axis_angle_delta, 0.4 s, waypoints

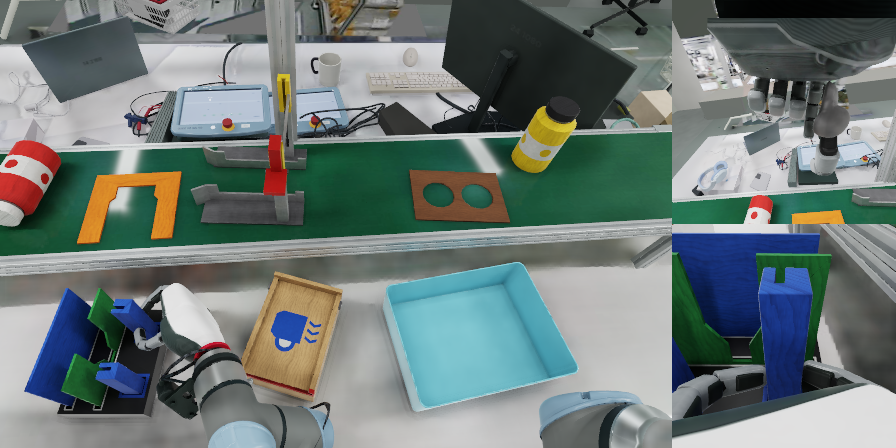R 450 325 105, 3 93 -37, 100 -3 1, 25, tips -26 99 206, -24 142 210, -33 93 138, -54 91 136, -77 93 132. L 629 379 602, 1 1 -100, 100 3 1, 42, tips 5 98 201, 7 160 202, 21 107 130, 41 110 127, 63 116 119. Camera 182 11 825, 56 -6 -83, -4 -100 5

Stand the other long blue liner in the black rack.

right position: -0.2 0.2 -1.0; rotation: -0.19 0.88 -0.44 0.6; gripper: 0.0; thumb: 0.0 0.0 0.0; index: 0.0 0.0 0.0; middle: 0.0 0.0 0.0; ring: 0.0 0.0 0.0
left position: 0.0 0.0 0.1; rotation: -0.68 -0.17 0.71 0.1; gripper: 4.8; thumb: 0.0 0.2 -0.1; index: 0.0 -0.1 0.0; middle: 0.0 0.0 0.0; little: 0.0 0.0 0.0
